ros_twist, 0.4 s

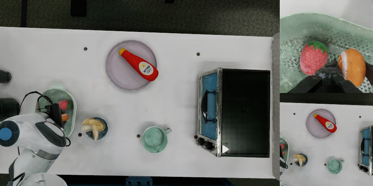R 412 378 61, 0 0 -100, -97 -25 0, 35. Camera 504 28 935, 4 -2 -100, 2 -100 3

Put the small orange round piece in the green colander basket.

twist: {linear: {x: -0.001, y: -0.001, z: -0.036}, angular: {x: 0.00, y: 0.00, z: 0.00}}
gripper: {position: 0.000}
